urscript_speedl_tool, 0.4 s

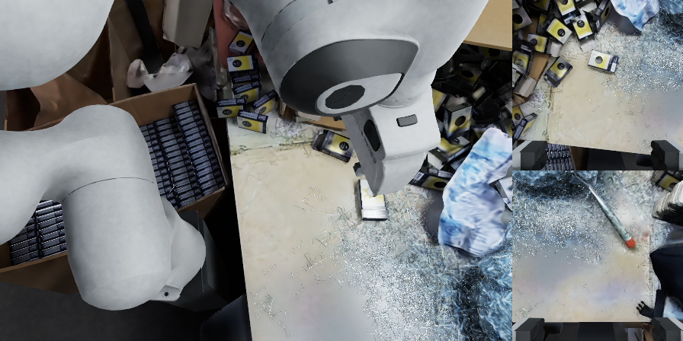R 194 458 -173, -4 100 -1, 14 -1 -99, 78. L 134 445 248, -2 100 0, 25 1 -97, 78. Camera 749, 0 91 41, 100 0 0

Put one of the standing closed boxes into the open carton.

speedl(in_tool([0.000, 0.000, 0.000, 0.00, 0.00, 0.00]), a=5) # right
rq_move(0) # right
speedl(in_tool([-0.074, -0.276, 0.002, -0.02, 0.02, -0.45]), a=5) # left
rq_move(0) # left
